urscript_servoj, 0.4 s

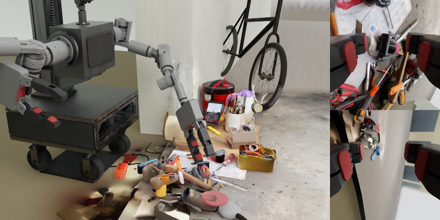R joints -24 -20 38 115 -141 -122 -142, 171 -498 411, 93 2 -36, 36 2 93, 106. L joints 13 91 26 -59 -60 27 -135, 657 -22 60, 49 -43 -76, 54 -54 65, 106. Camera 1026 -1619 904, -32 88 -34, 94 34 0
servoj([-0.4194, -0.3549, 0.6651, 1.9990, -2.4555, -2.1349, -2.4819]) # right
rq_move(0) # right
servoj([0.2240, 1.5897, 0.4590, -1.0254, -1.0522, 0.4627, -2.3627]) # left
rq_move(0) # left

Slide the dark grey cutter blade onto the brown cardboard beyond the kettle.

servoj([0.2315, 1.5244, 0.4465, -1.0716, -0.9899, 0.4456, -2.3866]) # left
